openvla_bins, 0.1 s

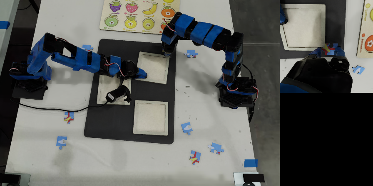R 95 -152 733, -1 34 94, 14 -93 34, 36. L 18 -65 715, 87 14 48, -50 30 81, 2. Camera 681, 2 -33 -94

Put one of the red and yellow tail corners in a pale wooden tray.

126 132 127 128 128 127 66 128 128 128 128 128 128 3
